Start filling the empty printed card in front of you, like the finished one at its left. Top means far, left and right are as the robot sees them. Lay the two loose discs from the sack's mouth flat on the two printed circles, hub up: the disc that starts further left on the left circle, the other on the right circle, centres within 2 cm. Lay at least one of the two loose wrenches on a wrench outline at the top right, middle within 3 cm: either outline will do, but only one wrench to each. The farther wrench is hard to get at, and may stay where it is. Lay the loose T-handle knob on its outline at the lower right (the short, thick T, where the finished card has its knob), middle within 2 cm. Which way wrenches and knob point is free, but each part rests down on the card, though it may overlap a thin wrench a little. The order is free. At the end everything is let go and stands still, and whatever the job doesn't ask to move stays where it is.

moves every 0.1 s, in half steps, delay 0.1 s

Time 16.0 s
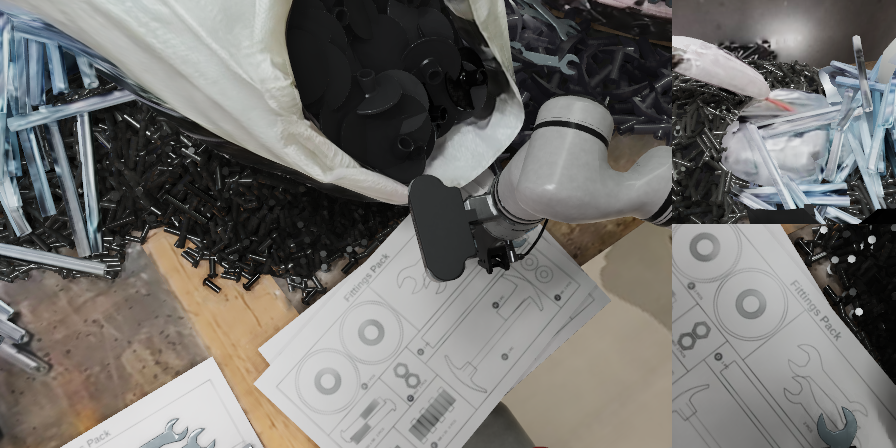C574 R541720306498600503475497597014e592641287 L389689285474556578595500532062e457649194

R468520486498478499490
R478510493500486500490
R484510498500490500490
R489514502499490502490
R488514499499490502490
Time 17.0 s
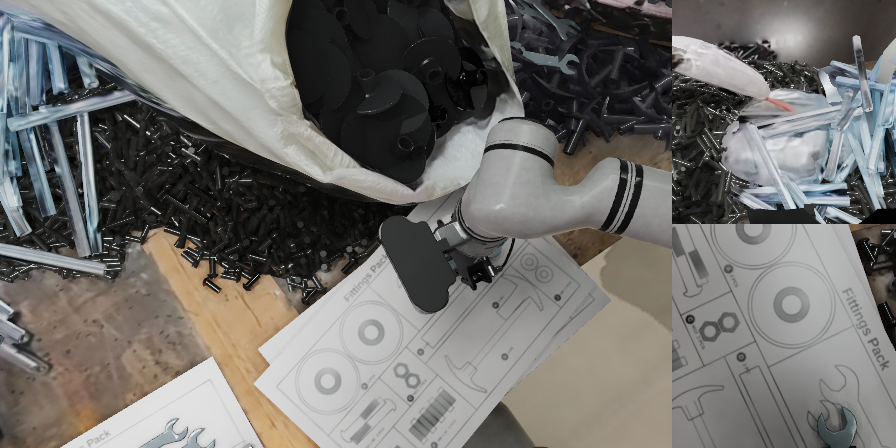C574 R536728303501600500456500590014e586642288 L389689285474556578595500532062e457649194

R493500502
R490498503
R490498503
R493496502
R492496504
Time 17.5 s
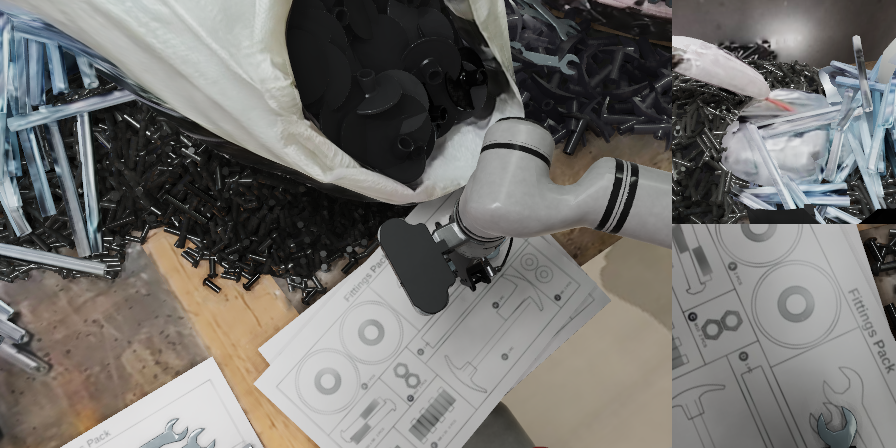C574 R536729303501600499455501589014e586642288 L389689285474556578595500532062e457649194

R495498504
hold
hold
hold
R500500500502500501514
R500500500500500500513
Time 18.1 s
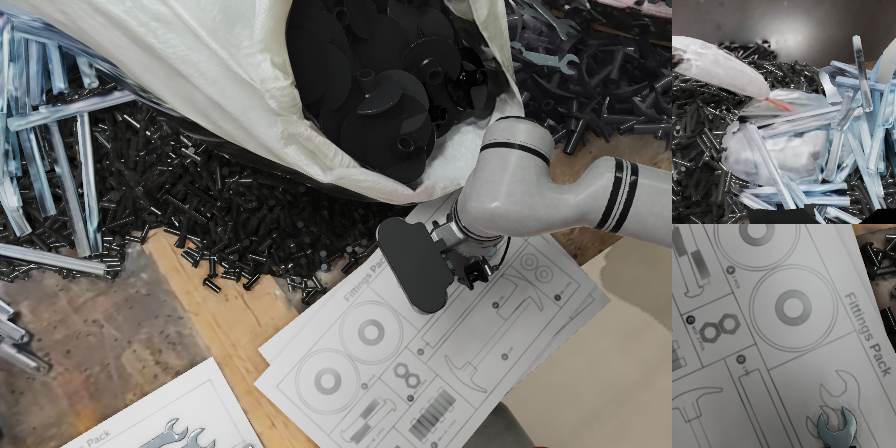C574 R535728303500600500455500589014e586642288 L389689285474556578595500532062e457649194

R503500500500500500511
hold
hold
hold
hold
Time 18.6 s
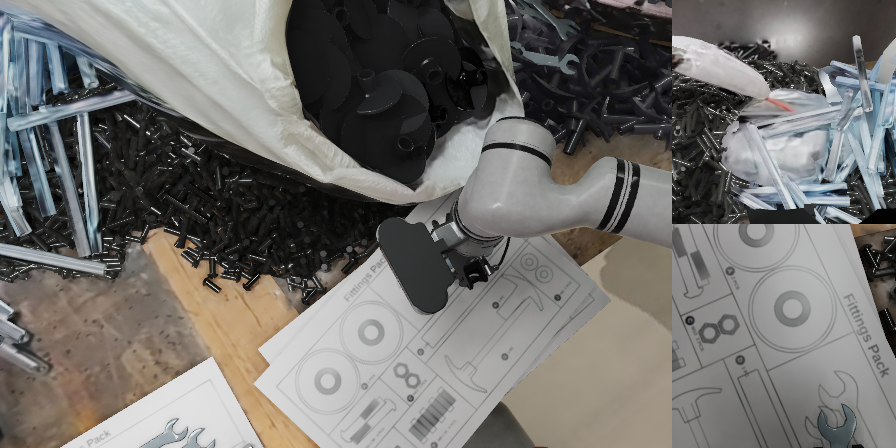C574 R535728303500600500455500589025e586641289 L389689285474556578595500532062e457649194

R503474500501492498500
R504446501502484497500
R523446520502480497500
R543460540505478496500
R549472542505484496500
R549482538502486497500
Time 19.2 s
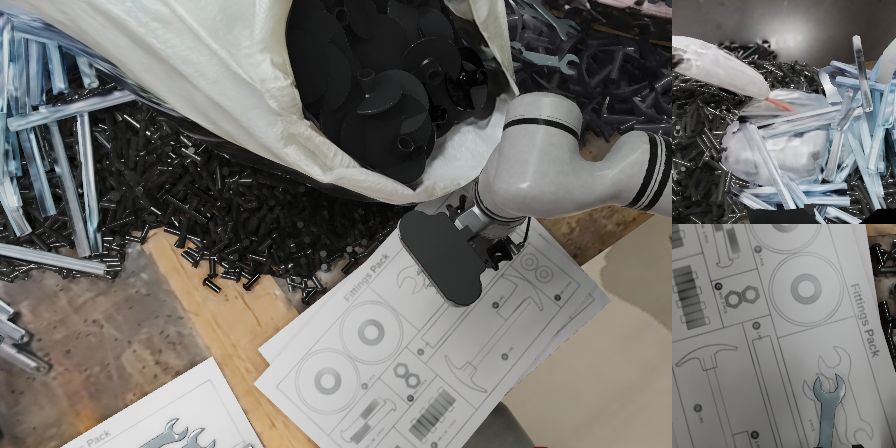C574 R542717308502600503440499580025e591636293 L389689285474556578595500532062e457649194

R555488544502484497500
R555490547502484497500
R554490548502484497500
R555490550502484497500
R555490550504486498500
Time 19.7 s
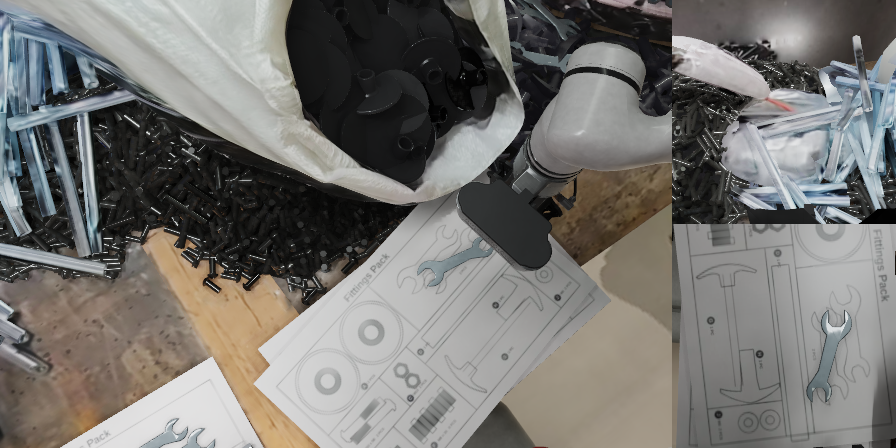C574 R555715320504600505427499569025e600630296 L389689285474556578595500532062e457649194

R552492550504486498500
R551494552502484497500
R548494552502486497500
R544494554503486500500
R540496550503486500500
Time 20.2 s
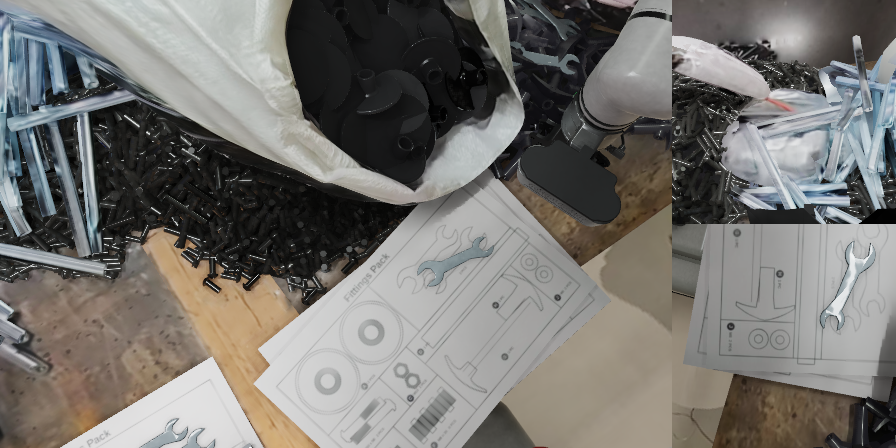C574 R567713331505600508419500558025e606624297 L389689285474556578595500532062e457649194

R533496543503490500500
R525498534501492498500
R514498518
R507498518502496501500
R505498519502494501500
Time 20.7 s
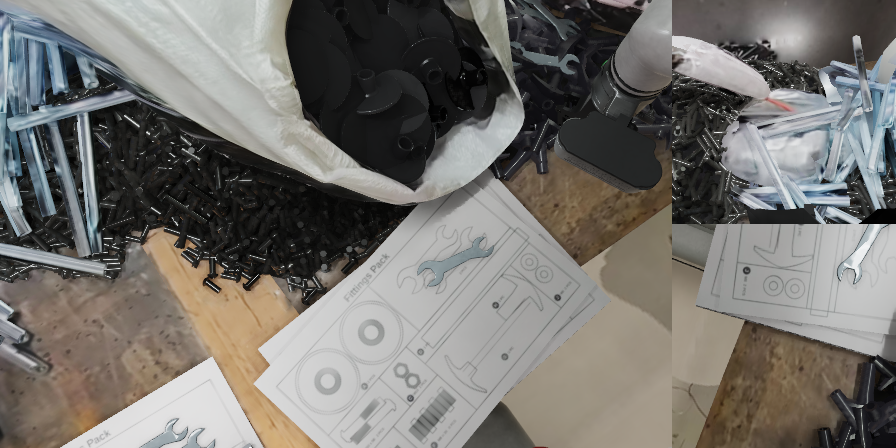C574 R574713340505599510414500550025e608621298 L389689285474556578595500532062e457649194

R511498521501496498500
R506498515500496500500
R504498515502496501500
R505498514502496501500
R506498515
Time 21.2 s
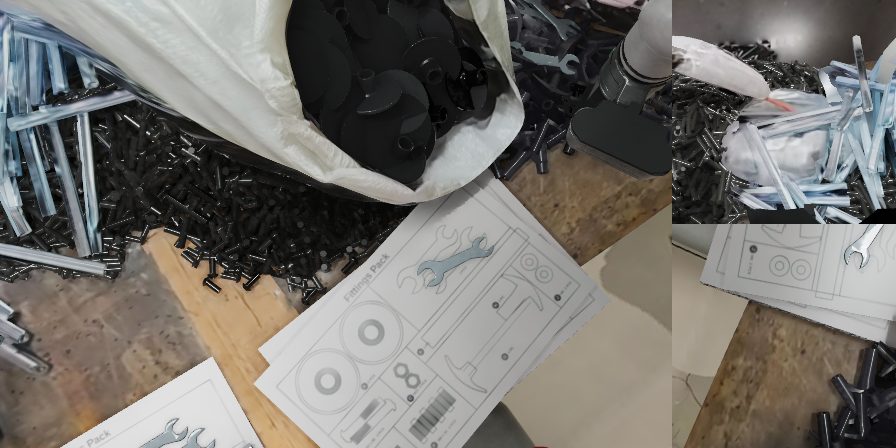C574 R576713343506599510412500547025e608620298 L389689285474556578595500532062e457649194

R505498514500498500500
R501498508
R495498504
R496498502
R496498502
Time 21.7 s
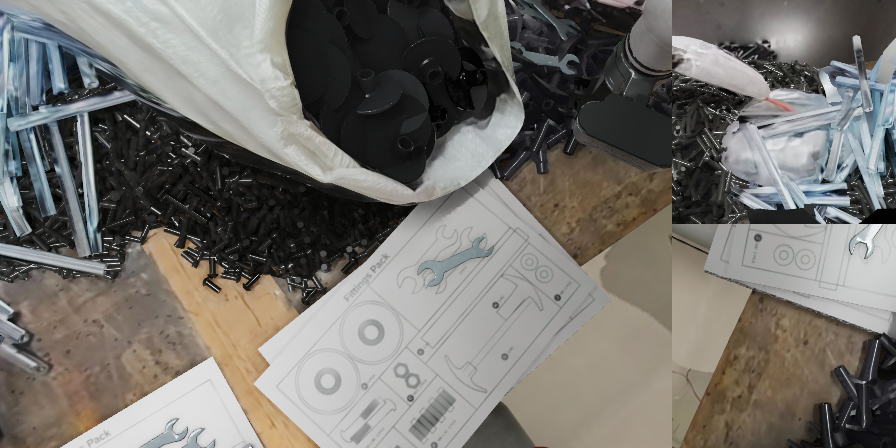C574 R577713345506599511411500546025e609620298 L389689285474556578595500532062e457649194

R496498502
R496498502
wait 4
R499524494512498511500
R501546488520496523500
R514542478509500514500
R510536487507500510500
R494534498510498513500
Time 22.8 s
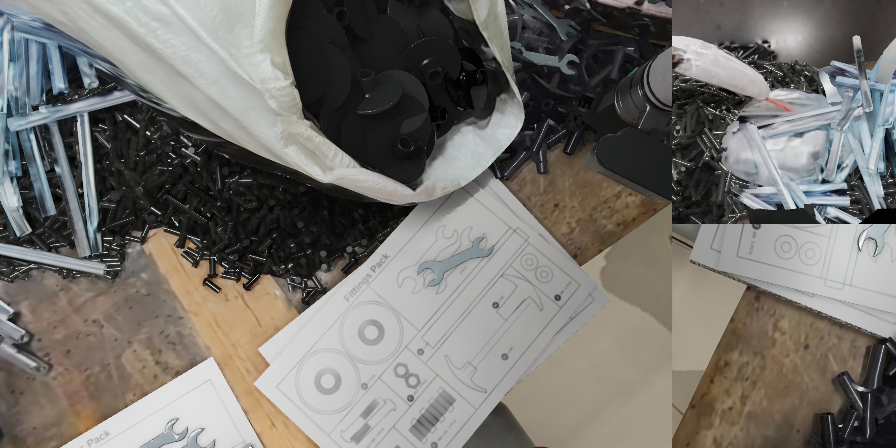C574 R577719344495598520411486543025e616624289 L389689285474556578595500532062e457649194

R505538486507500510500
R500530493
R501526496
R496522499
R494518501
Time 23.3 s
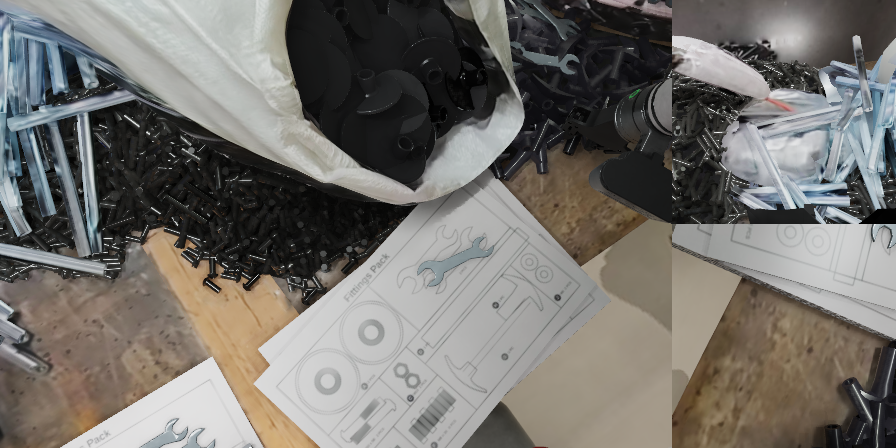C574 R577726344489596525412479542025e617628284 L389689285474556578595500532062e457649194

R496518499
R497512498
R496510499
R497510500
R496510499498500499475
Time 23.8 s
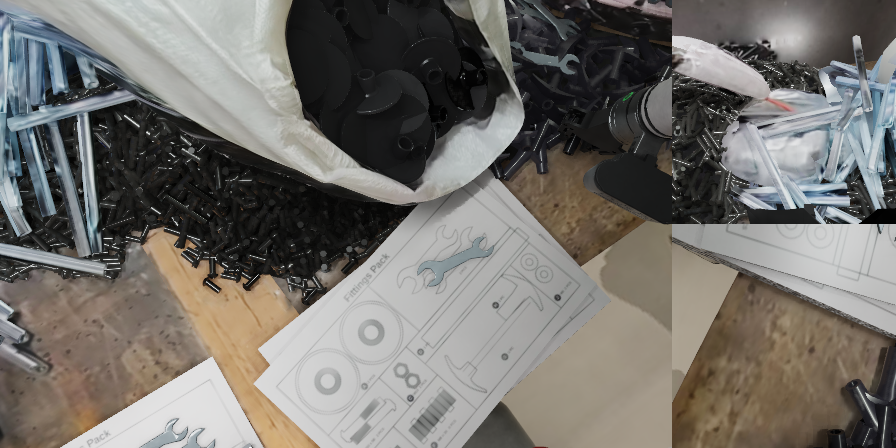C574 R577729345489596525412479542025e616629284 L389689285474556578595500532062e457649194

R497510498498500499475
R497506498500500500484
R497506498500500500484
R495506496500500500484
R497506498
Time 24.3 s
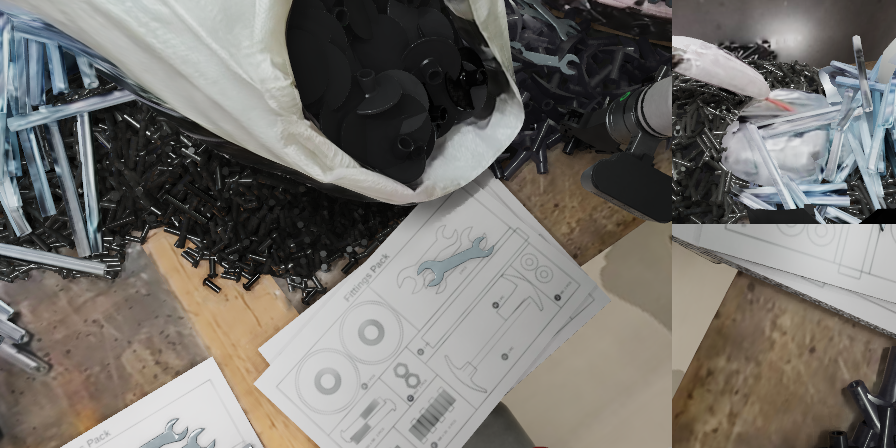C574 R577730345490596525412480542017e615629285 L389689285474556578595500532062e457649194

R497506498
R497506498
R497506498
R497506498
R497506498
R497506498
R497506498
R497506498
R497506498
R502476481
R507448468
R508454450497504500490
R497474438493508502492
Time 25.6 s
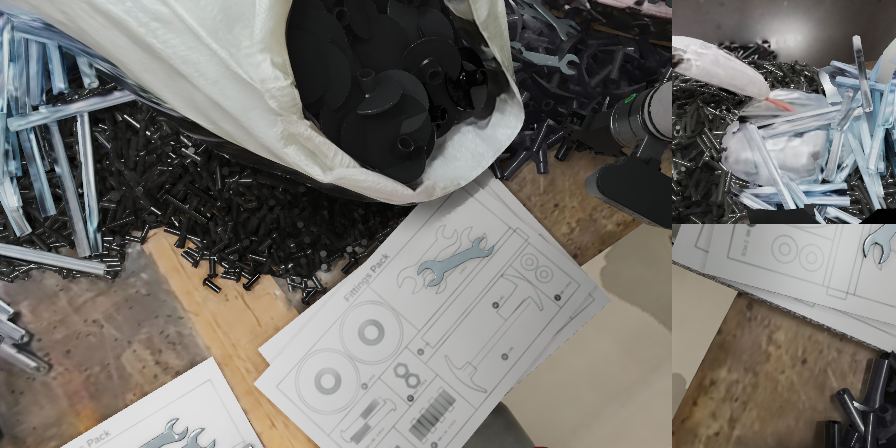C574 R576723341488596525412478542004e619627283 L389689285474556578595500532062e457649194

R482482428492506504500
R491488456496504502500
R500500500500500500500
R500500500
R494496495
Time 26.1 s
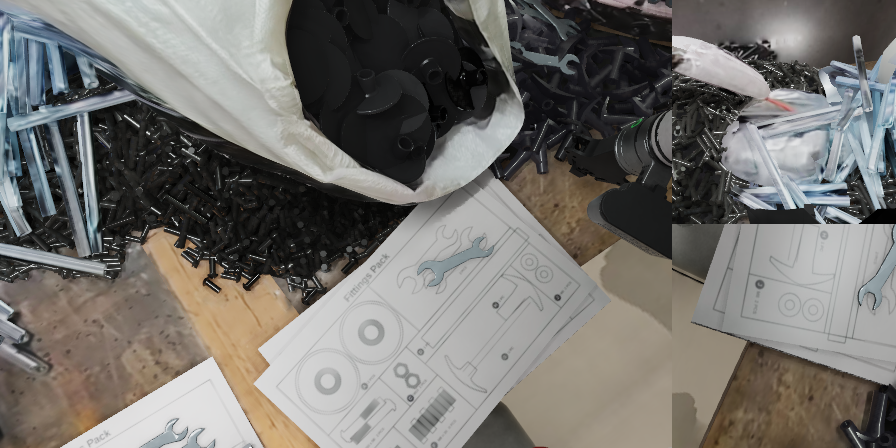C574 R573719332487597522414478546000e622626279 L389689285474556578595500532062e457649194

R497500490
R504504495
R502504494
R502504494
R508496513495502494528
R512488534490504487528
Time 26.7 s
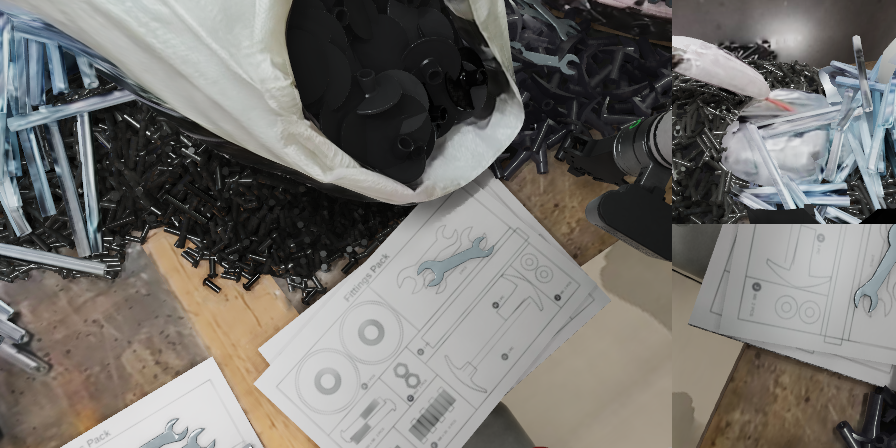C574 R573719331488597521414479546003e622626280 L389689285474556578595500532062e457649194

R507478550492502484522
R505478546494502488506
R504482538496500489500
R505486529496502492500
R502490524496500492500
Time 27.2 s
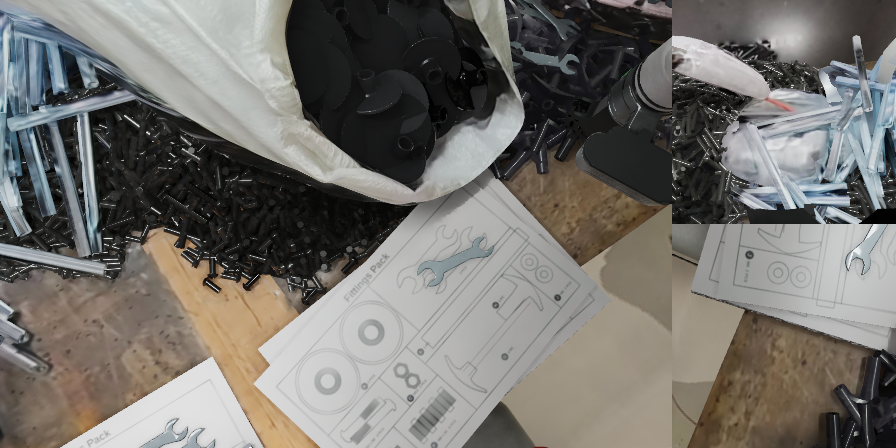C574 R576716341500599515413492550028e614623292 L389689285474556578595500532062e457649194

R504492518498500493500
R499492517498500496500
R504494515496500495500
R504492515496500495500
R502492514498500496500
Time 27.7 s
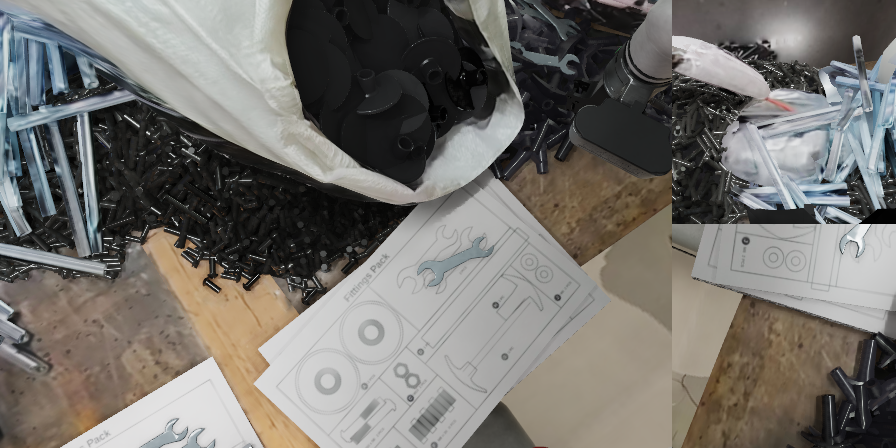C574 R577714345505599512414498550028e609621297 L389689285474556578595500532062e457649194

R502494511
R501498506
hold
hold
hold
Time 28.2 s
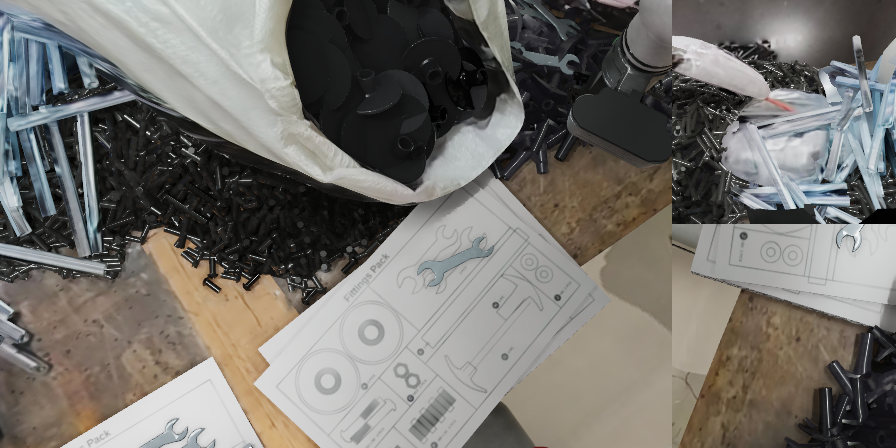C574 R577714346506599511414500550028e609622297 L389689285474556578595500532062e457649194

R492522487508500513500
R487542475513498525500
R503538470507500518500
R501532483506502512500
R489532494509500514500
R494536485505500514500
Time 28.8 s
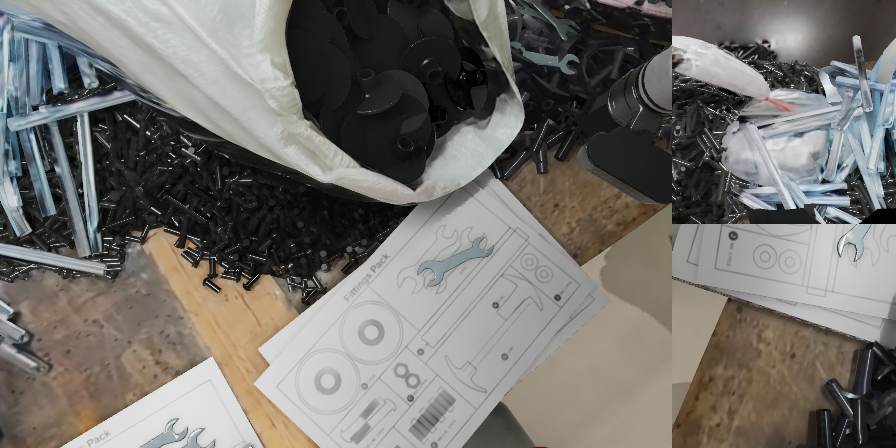C574 R575722343490598520414482548028e615626288 L389689285474556578595500532062e457649194

R497520490502500507500
R497516498
R496518502
R497520500
R493514502
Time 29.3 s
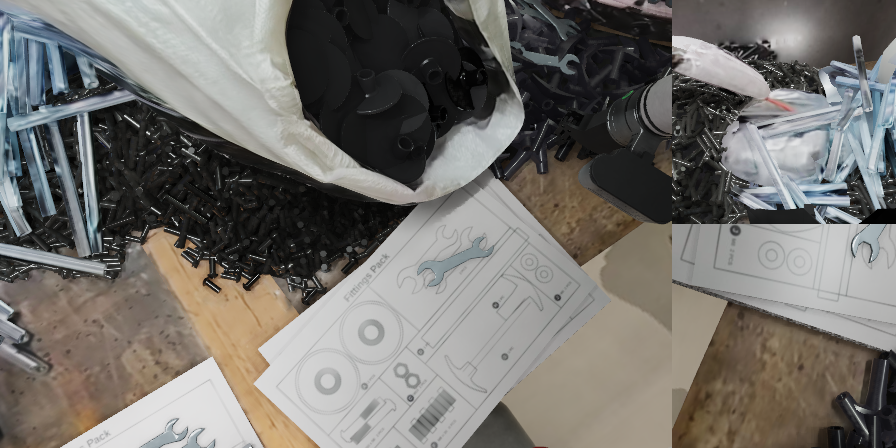C574 R575727342488597521415479548028e616629284 L389689285474556578595500532062e457649194

R493514502
R493514502
R496512502
R496510502
R496506502
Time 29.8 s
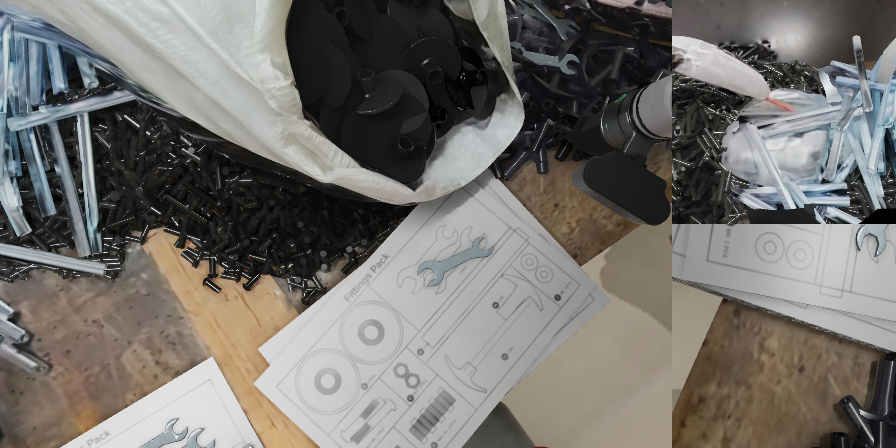C574 R575730342488597521415479548028e614630285 L389689285474556578595500532062e457649194

R494502501
hold
hold
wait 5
R500500500500500500472
R500500500500500500472
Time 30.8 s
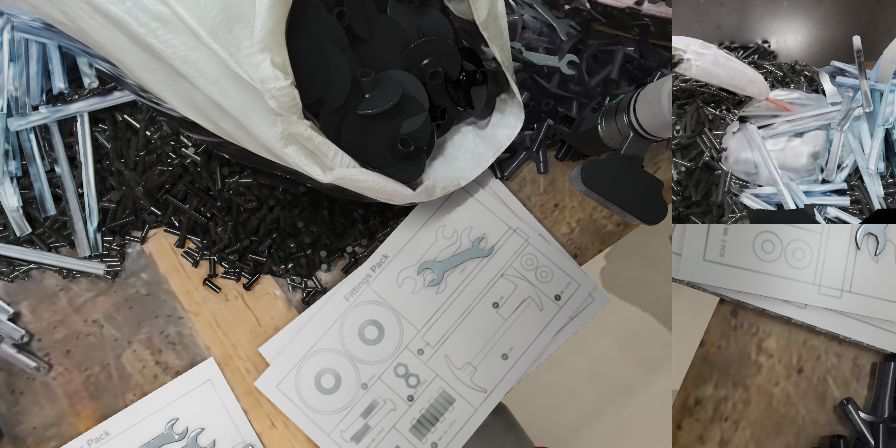C574 R574730343488597521415479548023e614631285 L389689285474556578595500532062e457649194

R500500500500500500483
R500500500500500500485
R500500500500500500485
R500500500500500500485
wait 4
R504478491
R511458483
R516454472498504499490
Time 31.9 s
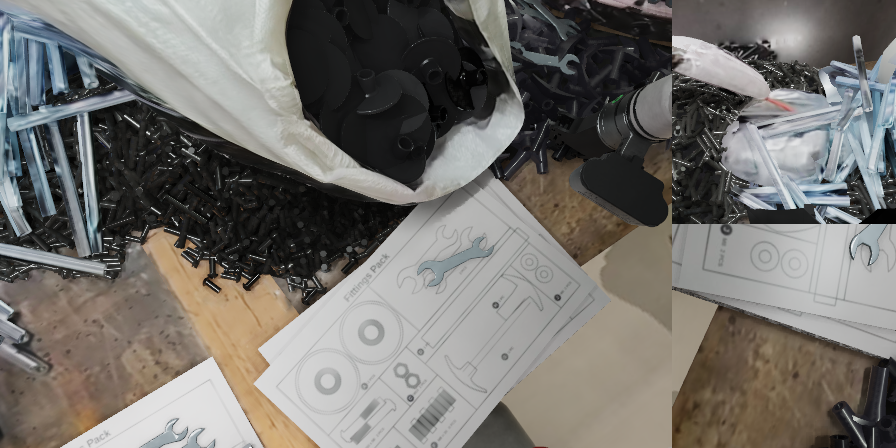C574 R573727341487597521415478547016e615630284 L389689285474556578595500532062e457649194

R513458462495504496490
R494472448492504494490
R485486441489508492490
R479494441489506494490
R474494445489506494490
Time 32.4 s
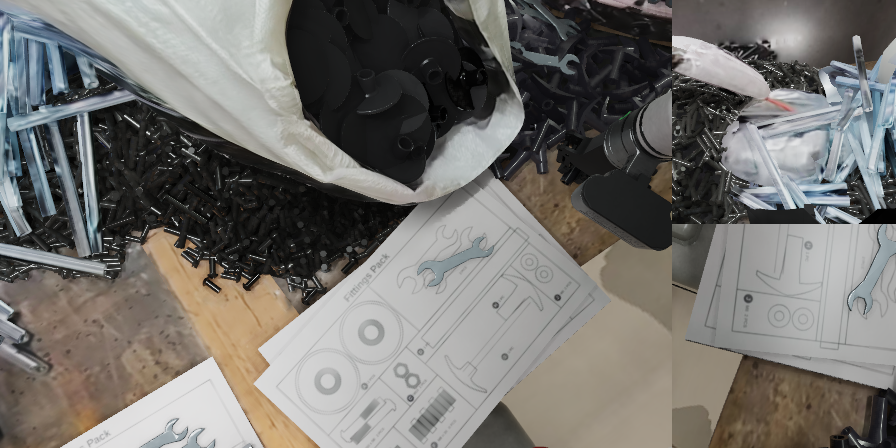C574 R571720329491598515417484553016e618628283 L389689285474556578595500532062e457649194

R472496438488506493490
R465494433488504493490
R479496459492504497490
R480496460492504497490
R477496445489506494490
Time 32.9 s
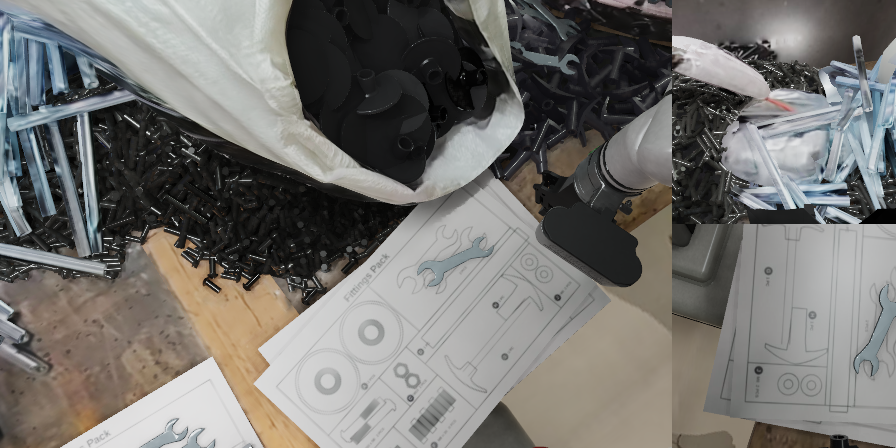C574 R565719316496600507419493558016e614631284 L389689285474556578595500532062e457649194

R464494432486506495490
R479496459492504497490
R479496459494502495490
R477496445489506492490
R464496438486504495490
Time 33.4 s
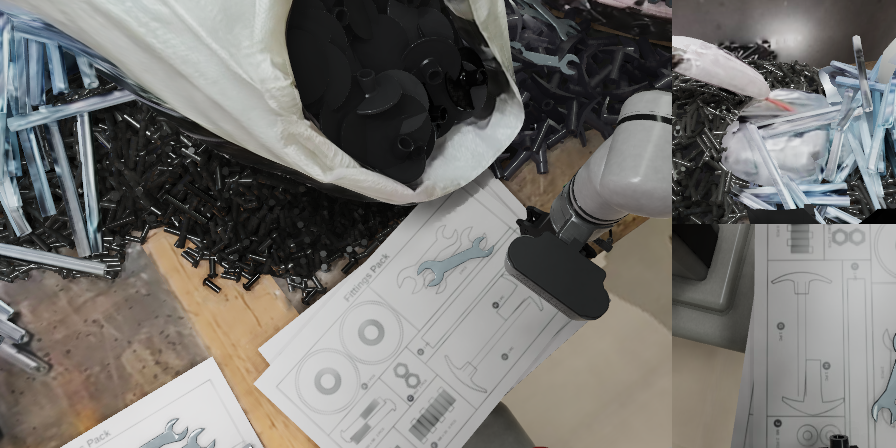C574 R558718301502600497423504563016e607635286 L389689285474556578595500532062e457649194

R478498463492502497490
R485510471492504497490
R487518470491506496490
R487520470491506496490
R492512481494504498490
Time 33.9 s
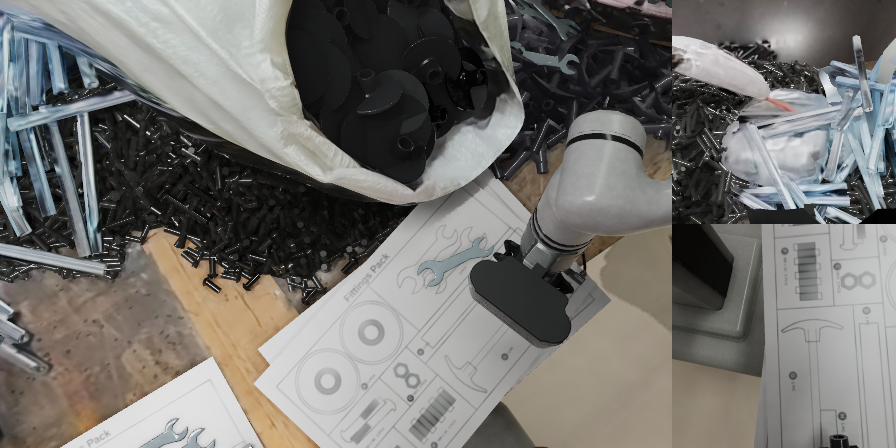C574 R554720293505599489425511566016e600638286 L389689285474556578595500532062e457649194

R496514492497502498490
R498518496497502498490
R497516498496502499490
R498514496
R498514496497502498490
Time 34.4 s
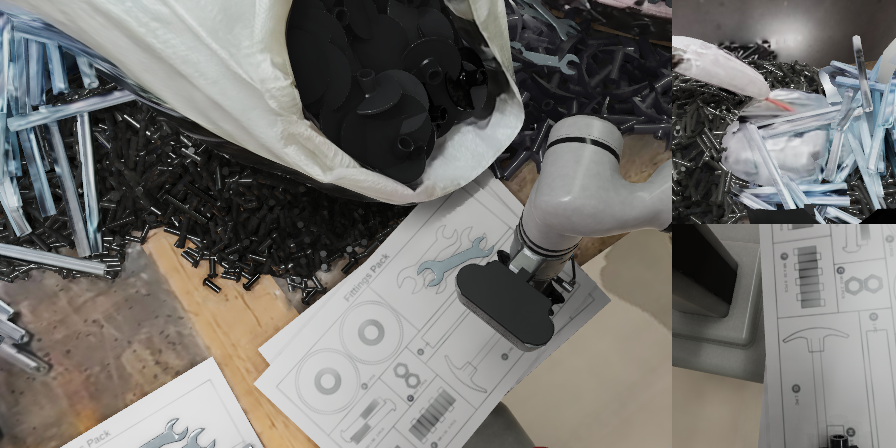C574 R553724291507599486427514567016e597640286 L389689285474556578595500532062e457649194

R500516497
R498514499497502498490
R498508499
hold
hold
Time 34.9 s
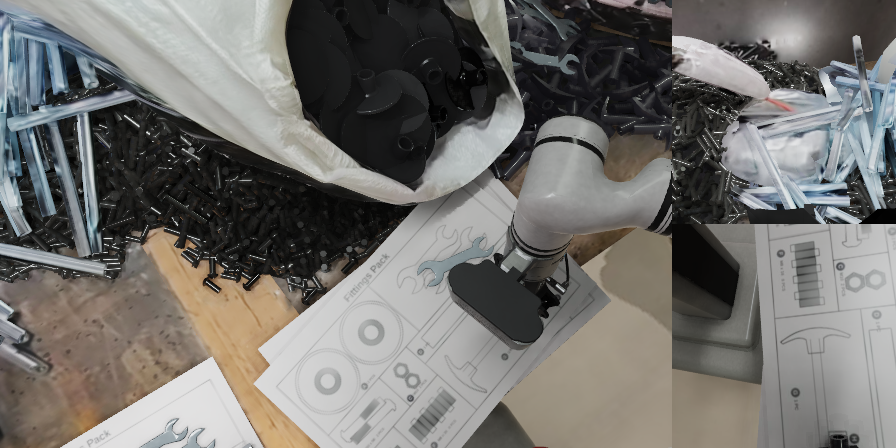C574 R553727290508598484428517567016e595641286 L389689285474556578595500532062e457649194

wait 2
R500500500499500502514
R500500500499500502513
R503500500500500500511
R504500501
hold
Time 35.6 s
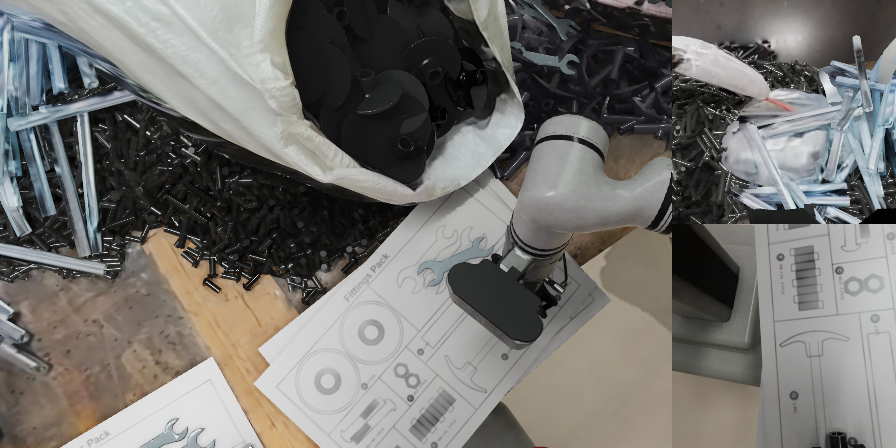C574 R553727290508598483428517567028e596641286 L389689285474556578595500532062e457649194

hold
hold
R500470503507502508500
R498440506515504516500
R507436540520506523506
